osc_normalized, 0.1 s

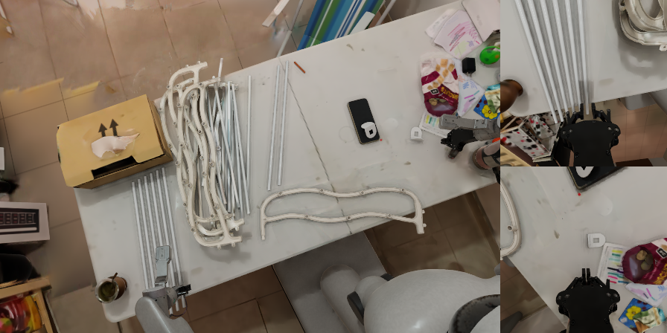R 326 -505 75, 16 21 -97, 79 -61 0, 2. L 312 556 65, 0 0 -100, -29 -96 0, 19. Camera 366 258 1231, 17 -9 -98, -46 -89 0

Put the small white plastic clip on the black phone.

[0.044, 0.041, 0.013, 0.032, -0.026, 0.010, 0.53, 0.000, 0.000, 0.000, 0.000, 0.000, 0.000, 0.49]
